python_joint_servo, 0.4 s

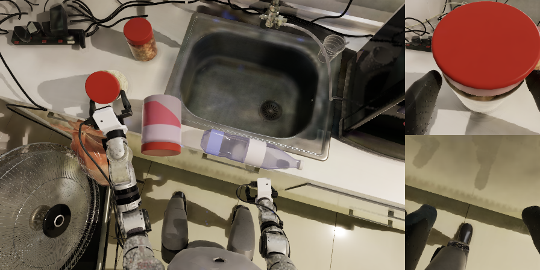R joints -18 -9 -5 78 -5 -4 5, 260 -183 -266, 59 0 -81, 8 -100 6, 78. L joints -28 20 21 11 -12 24 6, 437 334 123, 93 37 -1, 37 -93 1, 78. Camera 149 40 786, 29 2 -96, 8 -100 0
right.servo_j([-0.307, -0.150, -0.085, 1.354, -0.081, -0.077, 0.084])
right.gripper.move(0.078)
left.servo_j([-0.493, 0.345, 0.368, 0.192, -0.214, 0.412, 0.106])
left.gripper.move(0.078)

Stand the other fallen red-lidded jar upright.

left.servo_j([-0.577, 0.371, 0.367, 0.319, -0.199, 0.383, 0.109])
